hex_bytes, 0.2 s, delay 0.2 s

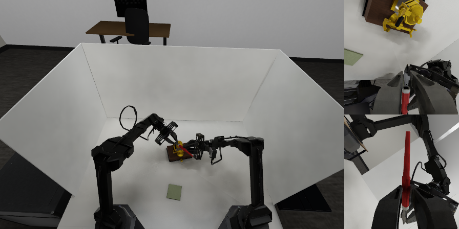R 90 710 438, -89 -30 -33, 8 -83 55, 13. L 41 734 494, 59 79 -14, 67 -38 64, 10. Camera 943, 2 72 70, 100 -3 0

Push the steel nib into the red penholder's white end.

800800800800800800FE77F8802800800800800FFF
